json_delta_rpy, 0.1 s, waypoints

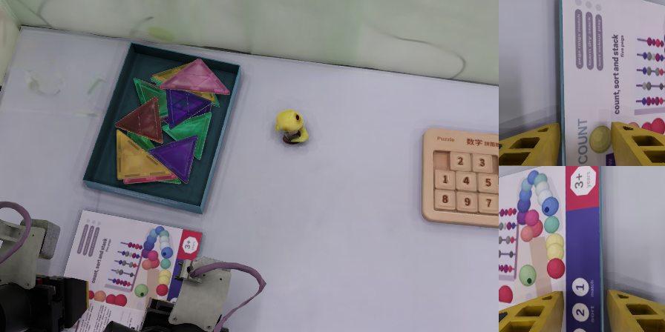R 151 100 18, 51 25 -82, -6 -94 -33, 30. L 165 244 20, 44 -34 -83, -7 -94 35, 35. Camera 56 -2 817, 35 4 -94, 11 -99 0

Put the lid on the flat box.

{"right": {"position": {"x": 1.6, "y": 1.5, "z": -1.0}, "rotation": {"roll": -0.7, "pitch": -0.1, "yaw": -0.3}, "grip": 0.32}, "left": {"position": {"x": 0.0, "y": 0.2, "z": 0.0}, "rotation": {"roll": -0.4, "pitch": 0.7, "yaw": -0.3}, "grip": 0.36}}
